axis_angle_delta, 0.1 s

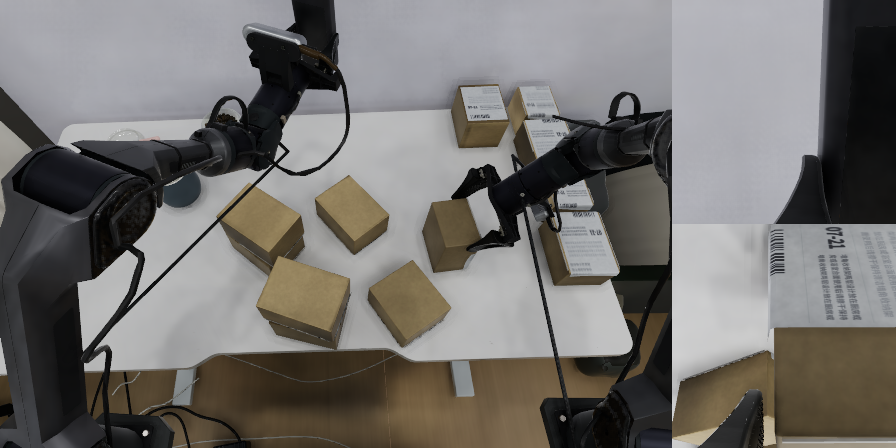R 355 -226 109, -4 58 -81, -100 -8 -1, 99. L 567 32 343, 90 -43 8, -43 -90 0, 62. Camera -1 3 770, 48 1 -88, -3 -100 -3

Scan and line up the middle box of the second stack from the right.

right position: -0.5 1.0 -2.1; rotation: 0.11 0.28 0.95 1.2; gripper: 10.0
left gripper: 4.5
